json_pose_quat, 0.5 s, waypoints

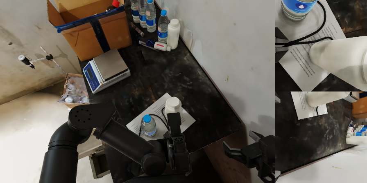R 257 -328 129, 80 21 -57, 26 -97 1, 107. L 298 -89 65, 48 1 -88, 0 -100 -1, 8. Camera 152 -15 832, 44 7 -89, -7 -99 -11
{"right": {"position": [0.257, -0.328, 0.129], "rotation": [0.055, -0.877, -0.120, -0.462], "gripper": 0.107}, "left": {"position": [0.298, -0.089, 0.065], "rotation": [0.005, -0.969, 0.002, -0.248], "gripper": 0.008}}

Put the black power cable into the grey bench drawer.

{"left": {"position": [0.305, -0.082, 0.093], "rotation": [0.000, -0.967, 0.001, -0.254], "gripper": 0.000}}
